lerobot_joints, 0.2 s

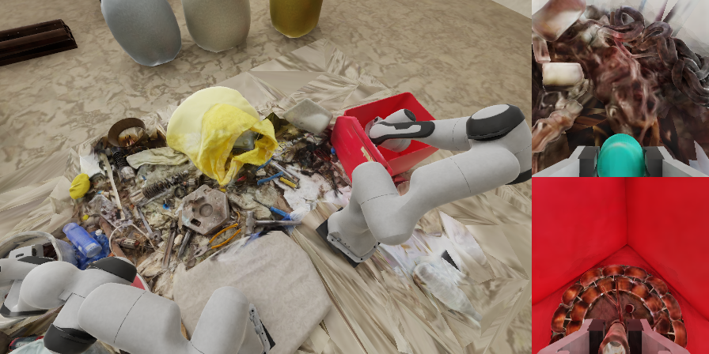R joints 62 -53 -135 -130 -40 157 -32, 260 -706 92, 33 21 -92, 53 -85 0, 15. L joints 33 79 12 -50 -20 146 20, 633 815 72, 24 18 -95, 94 -30 18, 30. Camera 35 117 1051, 35 -27 -90, -61 -79 0
{"right_j1.pos": 61.6, "right_j2.pos": -53.5, "right_j3.pos": -134.7, "right_j4.pos": -130.3, "right_j5.pos": -40.0, "right_j6.pos": 157.4, "right_j7.pos": -31.8, "right_grip.pos": 19, "left_j1.pos": 32.9, "left_j2.pos": 79.3, "left_j3.pos": 12.4, "left_j4.pos": -50.0, "left_j5.pos": -20.2, "left_j6.pos": 145.5, "left_j7.pos": 19.9, "left_grip.pos": 38}

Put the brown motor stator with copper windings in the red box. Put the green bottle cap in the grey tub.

{"right_j1.pos": 62.4, "right_j2.pos": -52.1, "right_j3.pos": -136.5, "right_j4.pos": -130.1, "right_j5.pos": -41.6, "right_j6.pos": 157.7, "right_j7.pos": -31.5, "right_grip.pos": 0, "left_j1.pos": 32.8, "left_j2.pos": 79.1, "left_j3.pos": 12.4, "left_j4.pos": -50.2, "left_j5.pos": -20.1, "left_j6.pos": 145.1, "left_j7.pos": 19.8, "left_grip.pos": 0}
